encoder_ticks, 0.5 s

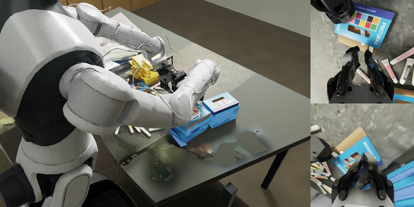R joints -31 -87 53 -40 -50 -8 68, 564 -64 28, 18 34 -92, 45 -86 -23, 0. L joints 10 -79 18 -44 53 -41 0, 535 26 38, 12 -51 -85, -96 14 -22, 12. Camera -187 -634 844, 50 55 -67, 74 -67 0
1694,1062,2655,1596,1482,1957,2820,0,2161,1152,2252,1550,2655,1579,2043,12

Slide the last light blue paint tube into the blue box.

1695,1059,2654,1606,1481,1955,2814,0,2162,1272,2226,1303,2566,1709,1860,12
